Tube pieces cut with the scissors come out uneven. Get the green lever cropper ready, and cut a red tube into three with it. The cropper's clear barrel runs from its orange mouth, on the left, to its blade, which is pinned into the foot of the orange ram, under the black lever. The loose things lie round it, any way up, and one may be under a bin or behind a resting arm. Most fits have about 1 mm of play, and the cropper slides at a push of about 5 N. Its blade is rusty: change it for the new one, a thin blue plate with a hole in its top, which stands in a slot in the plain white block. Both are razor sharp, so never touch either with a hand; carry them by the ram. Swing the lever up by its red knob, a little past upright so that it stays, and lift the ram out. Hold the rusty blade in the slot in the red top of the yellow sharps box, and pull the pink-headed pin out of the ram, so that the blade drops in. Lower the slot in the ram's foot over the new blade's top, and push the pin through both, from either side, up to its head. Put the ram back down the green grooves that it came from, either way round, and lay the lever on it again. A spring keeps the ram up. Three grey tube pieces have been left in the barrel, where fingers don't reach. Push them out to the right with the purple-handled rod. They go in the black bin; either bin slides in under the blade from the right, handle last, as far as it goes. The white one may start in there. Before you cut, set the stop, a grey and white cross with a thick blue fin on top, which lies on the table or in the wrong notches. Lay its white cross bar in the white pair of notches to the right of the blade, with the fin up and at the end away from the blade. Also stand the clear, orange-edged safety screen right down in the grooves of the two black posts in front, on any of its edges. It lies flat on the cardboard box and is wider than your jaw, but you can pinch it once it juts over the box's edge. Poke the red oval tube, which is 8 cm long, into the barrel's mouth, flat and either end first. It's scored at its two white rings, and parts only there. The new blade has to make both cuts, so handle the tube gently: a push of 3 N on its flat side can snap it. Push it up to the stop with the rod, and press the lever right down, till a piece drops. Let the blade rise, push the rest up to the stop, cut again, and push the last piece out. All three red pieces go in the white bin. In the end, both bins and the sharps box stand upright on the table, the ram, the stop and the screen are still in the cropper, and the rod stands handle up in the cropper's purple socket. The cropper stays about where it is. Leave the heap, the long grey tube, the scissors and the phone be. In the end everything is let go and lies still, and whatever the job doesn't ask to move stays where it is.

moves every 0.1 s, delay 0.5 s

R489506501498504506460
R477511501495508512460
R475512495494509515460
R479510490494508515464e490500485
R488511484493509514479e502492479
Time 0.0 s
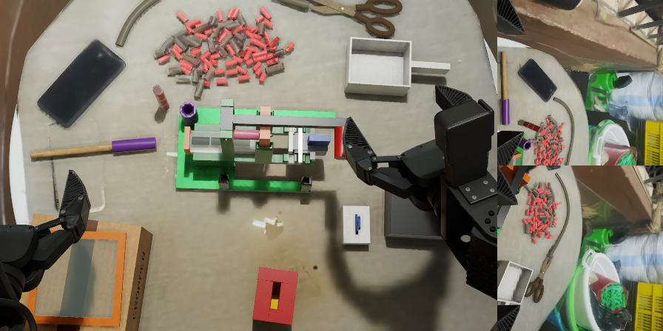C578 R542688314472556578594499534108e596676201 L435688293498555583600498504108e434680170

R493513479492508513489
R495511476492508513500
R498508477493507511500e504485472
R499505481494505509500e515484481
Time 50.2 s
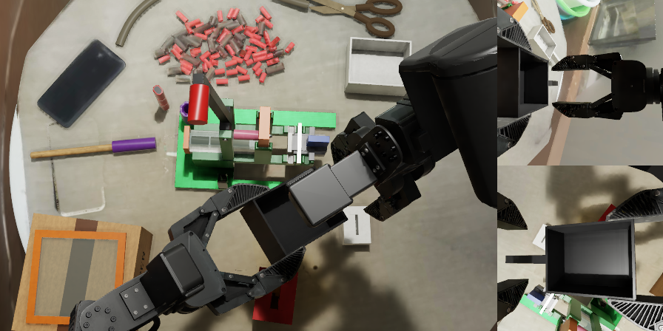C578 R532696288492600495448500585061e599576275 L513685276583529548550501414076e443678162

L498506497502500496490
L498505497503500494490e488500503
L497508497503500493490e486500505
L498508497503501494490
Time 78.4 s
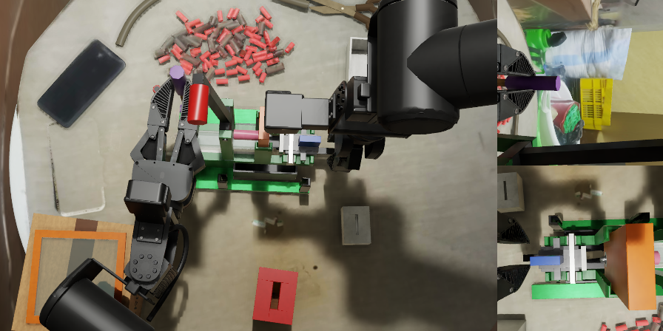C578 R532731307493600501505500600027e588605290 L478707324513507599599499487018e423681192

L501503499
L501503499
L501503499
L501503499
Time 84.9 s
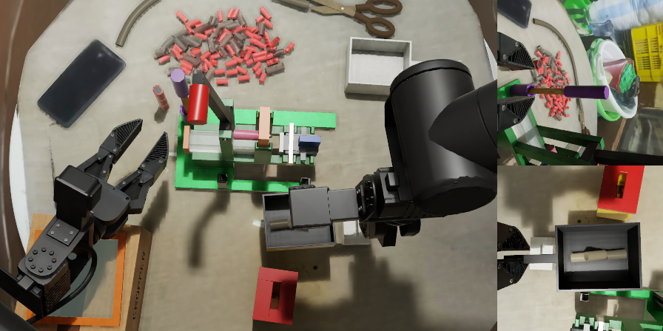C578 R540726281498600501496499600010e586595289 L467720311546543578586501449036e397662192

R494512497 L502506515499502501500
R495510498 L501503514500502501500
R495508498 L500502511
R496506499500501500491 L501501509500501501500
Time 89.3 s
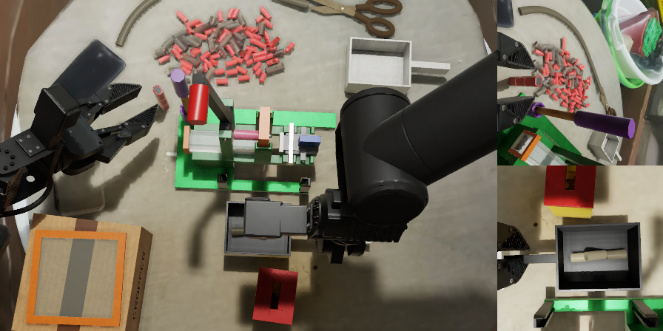C578 R527739277496600500505500600010e576608294 L464729327563553556566501425035e401664213

L502501499499500500495
L502501499499500500495
L502500499500500500495
L502500499500500499495
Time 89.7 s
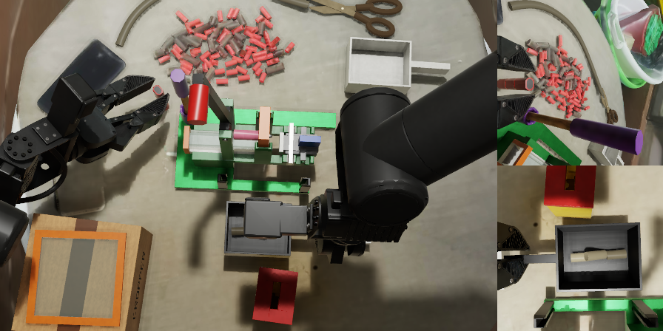C578 R527739277496600500505500600010e576608294 L467732330564553556566501425030e404666217

L502501499500500499495
L501502498500500500495
L502501498499500500495
L502501498499500500495
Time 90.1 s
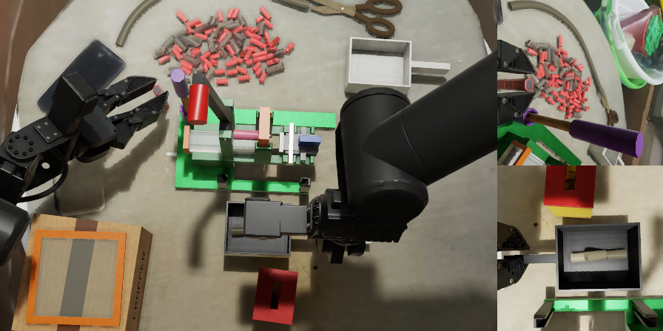C578 R527739277496600500505500600010e576608294 L467732330563553556566501425024e404667217

L501501499500500500495
L500501499500500500495
L500501499500500500495
L500501499500500500495
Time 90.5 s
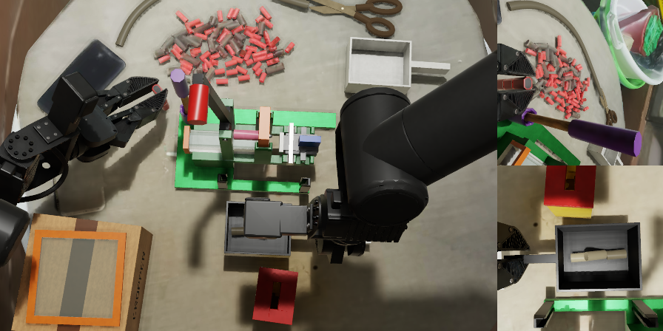C578 R527739277496600500505500600010e576608294 L467732330563553556566501425018e404667217

L500497499500500500509
L500494499
L493487493
L486482487499499499500
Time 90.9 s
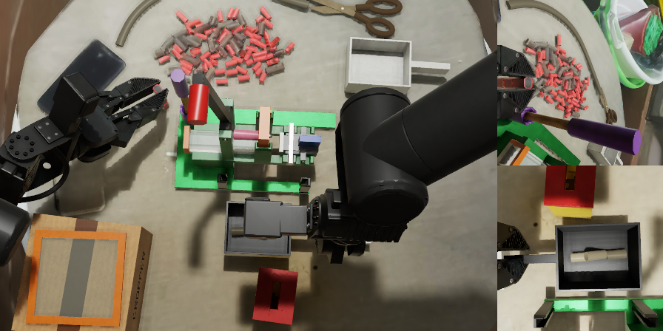C578 R527739277496600500505500600010e576608294 L468732330564553556566501425016e404667217

L481486483493494498500
L483491481488489496500
L486493482487488496500
L487495483487488496500
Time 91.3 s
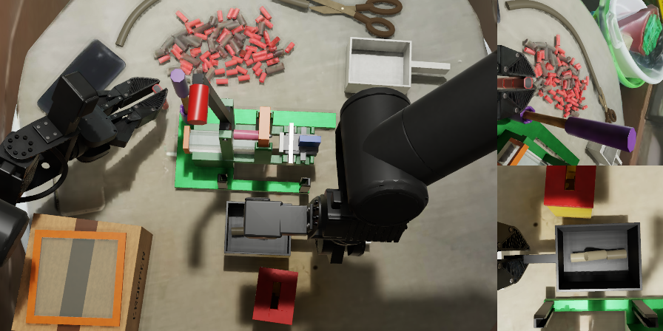C578 R527739277496600500505500600010e576608294 L467729329564553556566501425016e402665215

L487495484487488495500
L486496484487488495500
L487496485487487496500e499501490
L488496486487488496500e501503492
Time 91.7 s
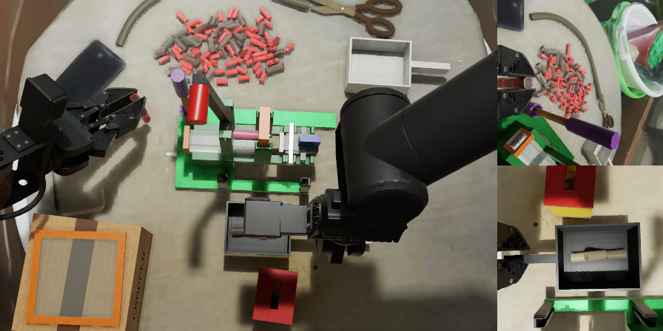C578 R527739277496600500505500600010e576608294 L460725323560557557574489433016e397661210

L492495488487488495500
L493495490487488496500
L497494491487488496500
L497495492487488496500
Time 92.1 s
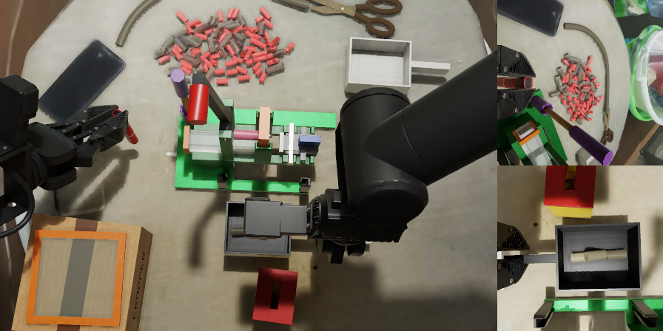C578 R527739277496600500505500600010e576608294 L453723316552565555584471455016e394659206

R500503500500501501491 L499495494486488495500
R500507500 L500495495486488495500
R501508500 L501493498487489496500
R501507500 L502494498486489496500
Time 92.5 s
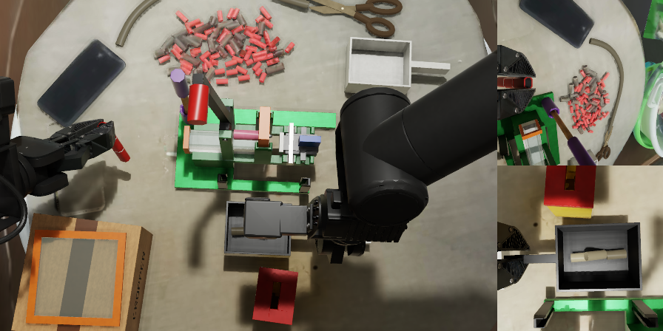C578 R527739277496600500505500600010e576608294 L450721311546573550588459478016e395661206

R500504500501500499521 L506494499486489496500
R500502500500500499521 L508495500486489496500
R500501499500499500517 L509495500486489496500
R500500500500499500507 L509496500486489496500
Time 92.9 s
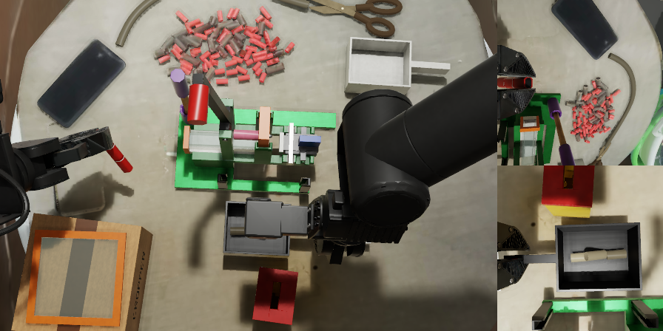C578 R527741277494600500506500600010e576609294 L450719309543579544588452500016e398663208

R502485500 L509497500487490496500
R503471502 L508498500488490496500
R501472505 L506499501492493497500
R509483516501501497500 L505501500492494498500
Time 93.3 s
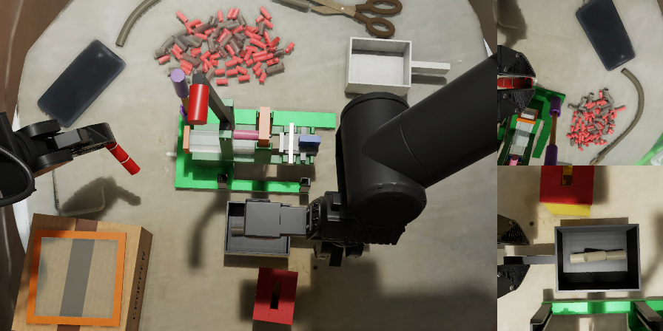C578 R527742277495600501506500600025e576610294 L451716308541585534582450526016e400664213

R519491525500501495500 L504501500490492498500
R520493529501501495500 L506500500492493497500e494492507
R522496529501501494500 L505501500492493497500e491489506
R523499530500501494500 L501503500491492499500
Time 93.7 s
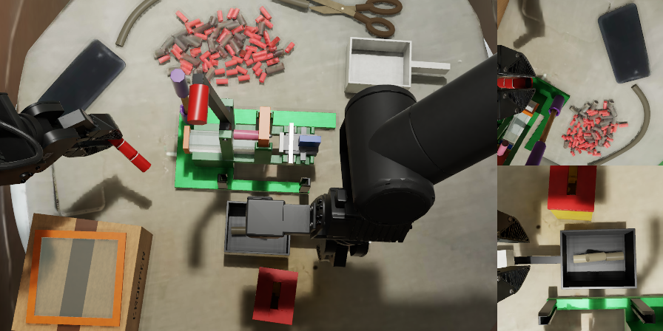C578 R528735276495600500505500600029e577605293 L454715309542588525574452547016e403665217

R523500531501501494500 L503503500491492498500
R523499531501501495500 L503504500491492497500e497494507
R524499530500500495500 L502506501491492497500e494491507
R524499530501501495500 L499507500492492499500
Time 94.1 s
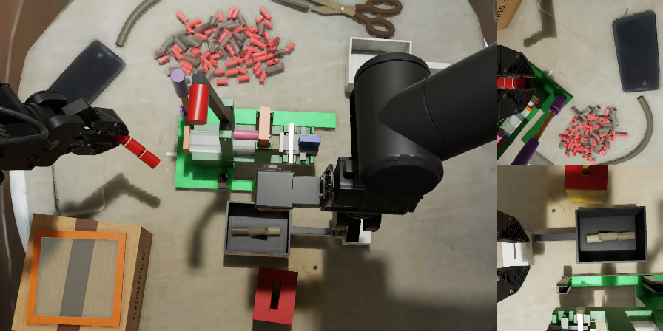C578 R535731286502600499506501600029e579599292 L455715309543589518565456562016e403664220

R524498530501501497500 L500507500492492498500
R524497530 L501508500491491497500
R524497530501501498500 L500508501491491497500e499496506
R524496529501501499500 L500508501492491498500e497494506
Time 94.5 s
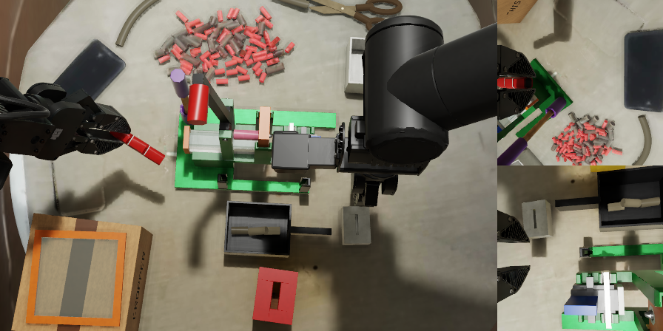C578 R542731296508600499507500600029e580597292 L456717309544589512556462574016e402663222

R523495530500501501500 L497510501492491499500
R524495529 L499510500492491498500
R524494529501502503500 L499510501492491497500
R524493529501501505500 L499510501492491497500
